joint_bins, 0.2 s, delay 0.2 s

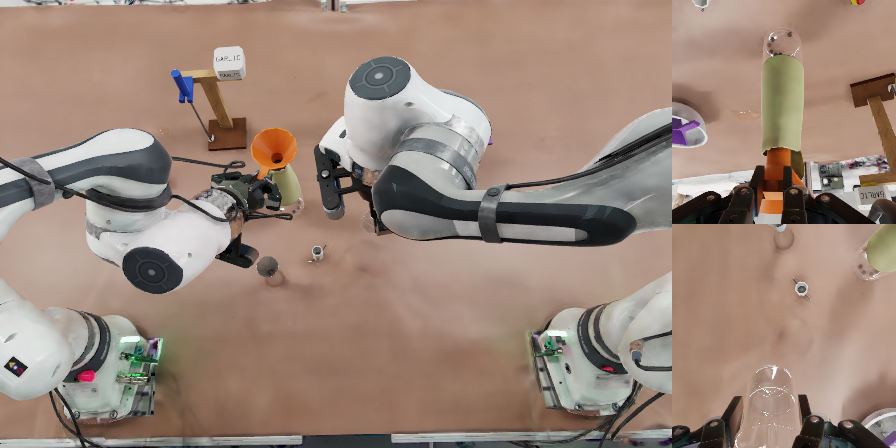R joints 41 -4 22 -121 5 112 -38, 204 -68 291, -10 -8 -99, 98 16 -11, 46. L joints -38 -30 -22 -161 59 160 87, 283 148 290, 67 -25 -70, 34 94 -1, 16. Camera -82 9 1055, 33 0 -94, -1 -100 -1

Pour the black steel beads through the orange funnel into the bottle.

129 133 131 124 121 128 136 20 128 128 128 128 128 128 128 0
